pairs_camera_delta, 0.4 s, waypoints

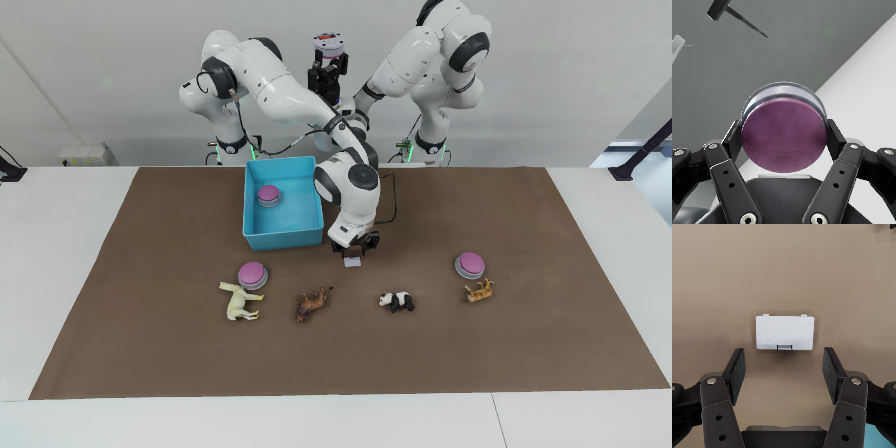R 52 91 981, -2 58 81, -99 8 -8, 62. L -18 -473 845, 6 -56 -82, 65 -61 46, 79. Camera 891, 2 -58 -81

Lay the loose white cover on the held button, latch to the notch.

R: position x=+1 y=+18 z=+19 rotation rx=-0.3 ry=+0.1 rz=+0.2 grip=+1 | L: position x=+0 y=+0 z=+0 rotation rx=-0.1 ry=+0.0 rz=-0.1 grip=-40
